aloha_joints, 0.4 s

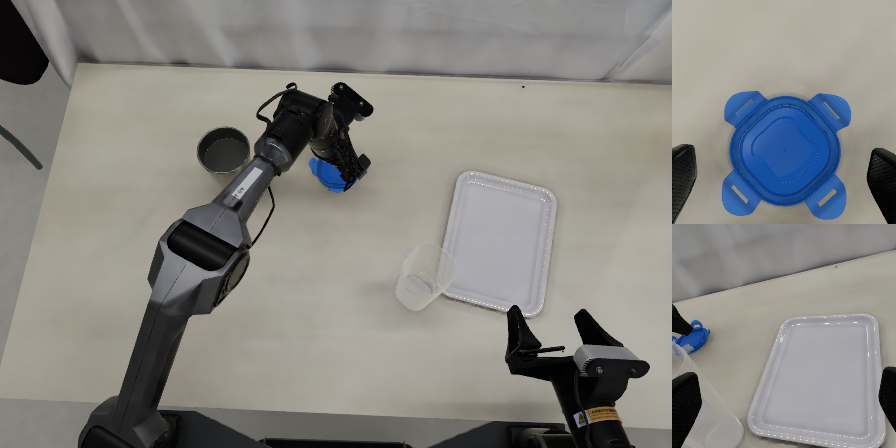R joints 1 7 -7 10 25 4, 179 -275 206, 93 12 -36, 3 -97 -25, 99. L joints -26 144 -128 -7 61 21, 499 25 69, 23 -20 -95, -71 -71 -2, 98. Camera 52 18 912, 34 1 -94, 3 -100 0
[-0.450, 2.510, -2.231, -0.119, 1.060, 0.367, 0.99, 0.023, 0.129, -0.128, 0.167, 0.440, 0.061, 1.00]

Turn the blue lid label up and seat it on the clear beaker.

[-0.449, 2.512, -2.219, -0.124, 1.057, 0.374, 1.00, 0.023, 0.129, -0.128, 0.167, 0.440, 0.061, 1.00]
